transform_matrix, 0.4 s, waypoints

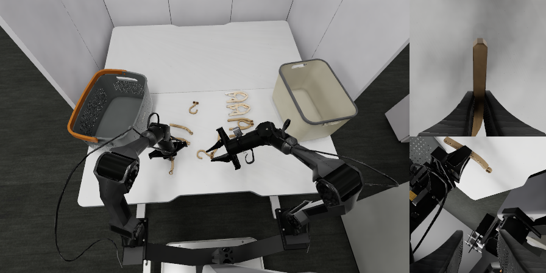R 225 -4 222, -4 84 -55, -75 -39 -53, 33. L 293 168 64, -4 -6 -100, 27 -96 5, 9. Camera -117 46 993, 48 -3 -88, -6 -100 0
right matrix: 0.659 -0.751 -0.045 0.225 -0.386 -0.388 0.837 -0.004 -0.646 -0.534 -0.546 0.222; gripper: 0.033
left matrix: 0.962 0.268 -0.041 0.293 0.265 -0.962 -0.064 0.168 -0.057 0.051 -0.997 0.064; gripper: 0.009

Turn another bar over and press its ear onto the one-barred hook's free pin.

right matrix: 0.659 -0.751 -0.045 0.225 -0.386 -0.389 0.837 -0.004 -0.645 -0.534 -0.546 0.222; gripper: 0.034
left matrix: 0.911 -0.061 0.407 0.322 0.011 -0.985 -0.174 0.153 0.411 0.163 -0.897 0.118; gripper: 0.000
